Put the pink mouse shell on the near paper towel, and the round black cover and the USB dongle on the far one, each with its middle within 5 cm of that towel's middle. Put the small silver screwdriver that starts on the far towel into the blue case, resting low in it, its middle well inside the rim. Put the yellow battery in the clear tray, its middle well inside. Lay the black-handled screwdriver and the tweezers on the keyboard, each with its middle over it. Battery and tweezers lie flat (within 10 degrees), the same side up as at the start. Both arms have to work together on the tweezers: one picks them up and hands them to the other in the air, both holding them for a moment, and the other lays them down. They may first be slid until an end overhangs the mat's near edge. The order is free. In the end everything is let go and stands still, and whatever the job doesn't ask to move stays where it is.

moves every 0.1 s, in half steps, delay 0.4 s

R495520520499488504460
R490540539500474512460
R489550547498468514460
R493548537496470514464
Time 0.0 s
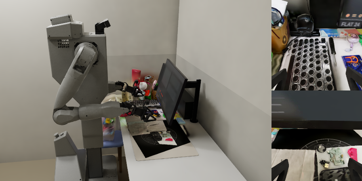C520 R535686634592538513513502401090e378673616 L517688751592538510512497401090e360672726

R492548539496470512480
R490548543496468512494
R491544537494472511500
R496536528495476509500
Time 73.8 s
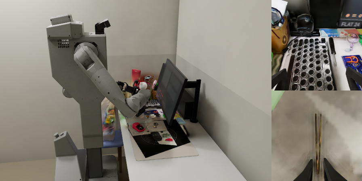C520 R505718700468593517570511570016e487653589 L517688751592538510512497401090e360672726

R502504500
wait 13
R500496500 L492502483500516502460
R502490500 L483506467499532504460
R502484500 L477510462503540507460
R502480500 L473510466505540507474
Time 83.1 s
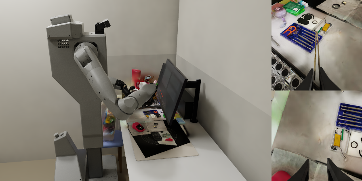C520 R518692680476587543592506539026e477644564 L501700734564552444434501425010e358659777

R497494435516522502500 L498500542498472500491
R494496445512516504500e451466444 L499500538500476500491
R492506432510516503500e452456441 L493506531498478502491
R500492433516522502500 L498502540498474500491
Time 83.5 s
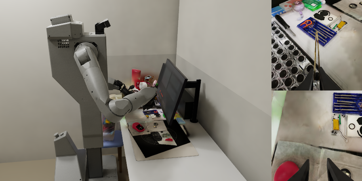C520 R520690671482582555596504526026e467640552 L501701741572552454446500416010e353660771

R498494441512518502500 L499502538498478500491
R491506436508516503500 L496512526498482500491
R493498449512518500500 L498518526498482500491
R494496447512516500500 L498520528500482500491
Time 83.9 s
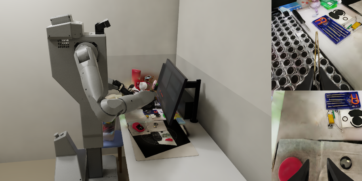C520 R521685661491573567599501512026e457634542 L502700751580551469463501407010e350660764

R490508458504508503500 L498514516500490502491
R492506471504508503500 L497510506
R497498475506510501500 L497510504
R496498471504508499500 L499512504
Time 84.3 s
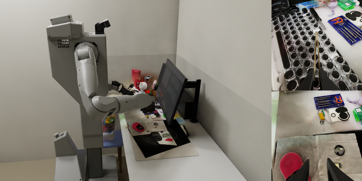C520 R522684650500568574600500500026e449626534 L502703756583551478475500403010e349662758

R494502473502506500500 L500510502
R495500481504506501500 L500508502
R496500483504504501500 L500508500
R496500483504504501500 L500508500
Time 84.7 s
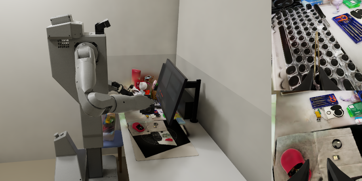C520 R522684645505565576600500494026e446620530 L501705756583551479476500403010e349662756

R499500482504504501500 L500506500
R496502483502504500500 L500504500
R495504489
R497504495
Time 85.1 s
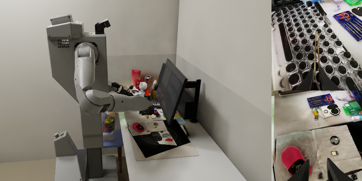C520 R522683643508562578600500490026e444616528 L501707757583552479476500403010e349662756

hold
hold
L502500500500500498514
L502500500500500500510
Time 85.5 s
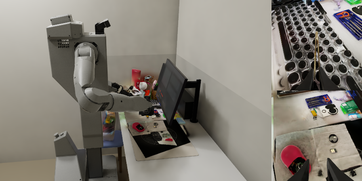C520 R522683641509561578599500488026e443614527 L501707757583552479476500403010e349662756

L500500500500500500508
hold
hold
hold
hold
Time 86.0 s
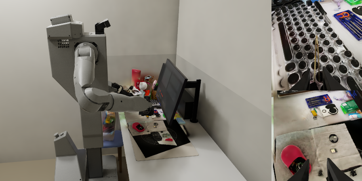C520 R522683641509561578599500488026e443614527 L501707757583551480476500403019e349662756

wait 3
L505478497500498500500
L511454495502496502500
L535460479503486505506
L559478470505476507506
L560490462501478504500
L562488464501478504500
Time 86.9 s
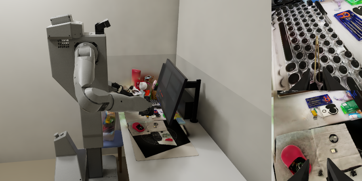C520 R522683641509561578599500488026e443614527 L501704756583553481477500403019e350664754

L565492473507474507500
L559492468503480507500
L564490461499480506500
L563496471505474509500
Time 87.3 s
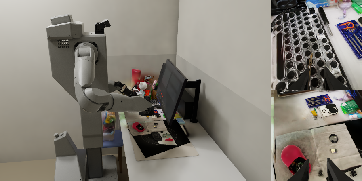C520 R522683641509561578599500488026e443614527 L511702751582557497493504400024e359670744

L559498470503476507500
L559500458497484504500
L550510473501486506500
L543518480501488506500e555510472
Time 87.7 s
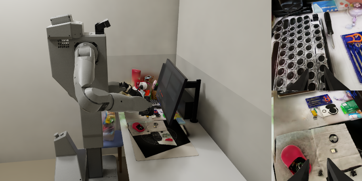C520 R522683641509561578599500488026e443614527 L522702746577563514510510401024e372677731

L535508479500492502500e540508488
L525512483
L517516494
L513520494
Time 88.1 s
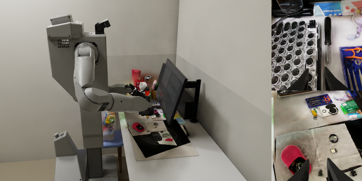C520 R522683641509561578599500488026e443614527 L532703740573565522521510403024e383680719

L511514494e511504522
L511510495e510504528
L513510496
L511512506
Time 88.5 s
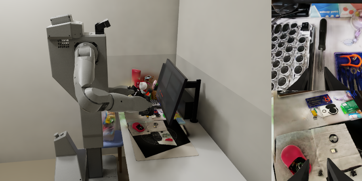C520 R522683641509561578599500488026e443614527 L535706737572566523521510403024e388680719

L510510497
L506506499e508502517
Le504502517
hold
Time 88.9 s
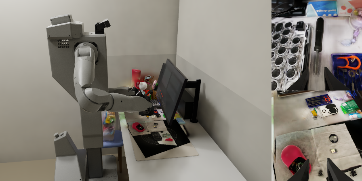C520 R522683641509561578599500488026e443614527 L537708736572565523521510403024e389681721

L501498504
hold
hold
L510504503
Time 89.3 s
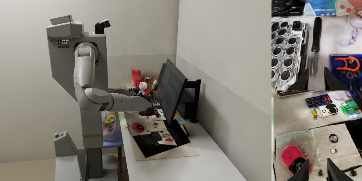C520 R522683641509561578599500488026e443614527 L538709735572566522521510403024e390681722

L513508506
L515508506
L516506504
L514508502e515504524
L514508502e516504529
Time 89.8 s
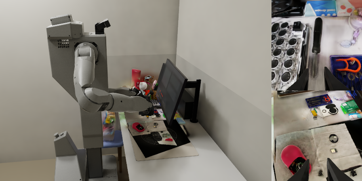C520 R522683641509561578599500488026e443614527 L539710736572566523521510403024e391681723

L513508506
L507504505
hold
hold
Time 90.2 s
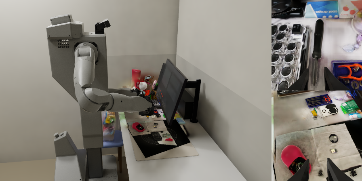C520 R522683641509561578599500488026e443614527 L542711736572566522521510403024e394682725

hold
L500506498
L501512496
L501516496
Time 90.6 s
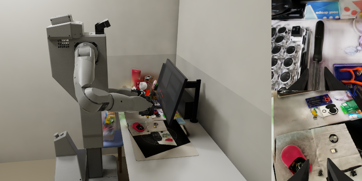C520 R522683641509561578599500488026e443614527 L543712737572565523521510403024e395682727

L500518498
L500516498
L500514498e501500518
L500508498e501500518
hold
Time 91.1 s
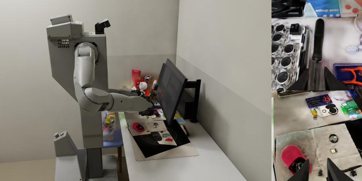C520 R522683641509561578599500488026e443614527 L543714737572565523522510403024e395682727

L499498506502498500476
L500500502500498500476
L500500500500500500488
L500500500500500500489
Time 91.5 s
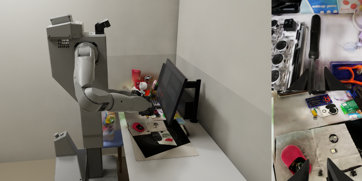C520 R522683641509561578599500488026e443614527 L543716736572566522521510403024e395682729

L500500500500500500489
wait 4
L494472497
L488446496
L481430505
L475436517498500500490
L464470539496502501490e467496544
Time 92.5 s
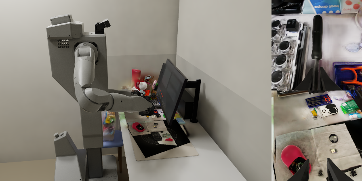C520 R522683641509561578599500488026e443614527 L542715737572566523522510403011e395682729

L462492553494504499490e460492565
L463504559496504499490
L466506552
L475502531496504499490
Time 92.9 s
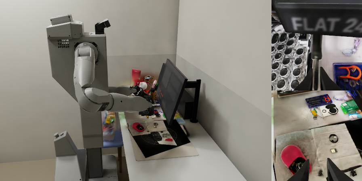C520 R522683641509561578599500488026e443614527 L539702739573566521521508403011e392682731

L481502519494504499490e478490543
L482502524e481490546
L484500526500502500490
L487500518
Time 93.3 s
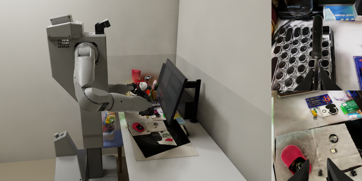C520 R522683641509561578599500488026e443614527 L533703749573566518519506402011e386680741

L489502506
L492508501
L496512499e494494527
L496518501e495492534
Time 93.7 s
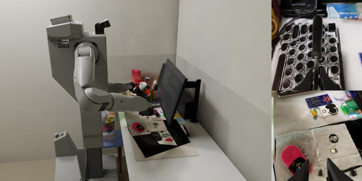C520 R522683641509561578599500488026e443614527 L531703754573566517518505402011e383679747

L495516505
L497508506
hold
hold
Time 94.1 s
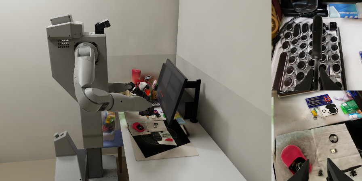C520 R522683641509561578599500488026e443614527 L530705753574566515518503402011e382678750

hold
L498500498498500500514
L498500498498500500513
L500500500500500500512
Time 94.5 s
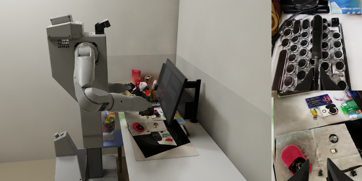C520 R522683641509561578599500488026e443614527 L530706755573566516518504402011e382678752

hold
hold
hold
hold
hold
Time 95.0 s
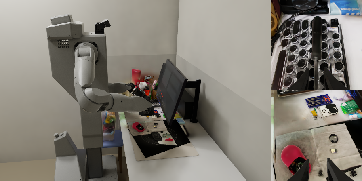C520 R522683641509561578599500488026e443614527 L530706754574566516518503402023e382678752

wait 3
L496482499
L494462499
L469446493
L445444490e451482519
L423452485e432474526
L419458486
L451474493
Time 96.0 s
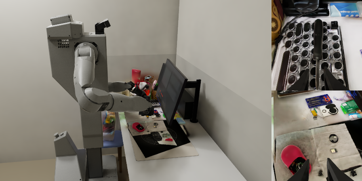C520 R522683641509561578599500488026e443614527 L528699755574565516518504402023e379677753

L481492493
hold
hold
hold
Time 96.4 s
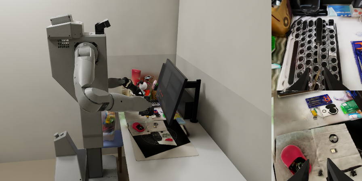C520 R522683641509561578599500488026e443614527 L515690753574565516518504402023e370673755

hold
hold
hold
hold
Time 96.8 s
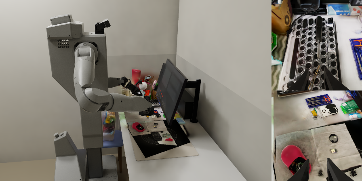C520 R522683641509561578599500488026e443614527 L515691752574566516518504402023e368673755

hold
hold
hold
hold
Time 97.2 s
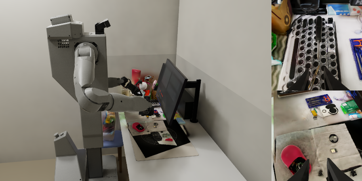C520 R522683641509561578599500488026e443614527 L515691752574566516518504402023e368673755

hold
hold
hold
hold
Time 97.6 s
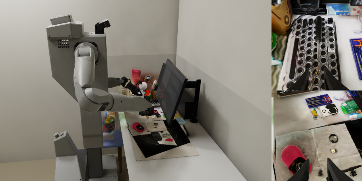C520 R522683641509561578599500488026e443614527 L515691752574566516518504402023e368673755

done
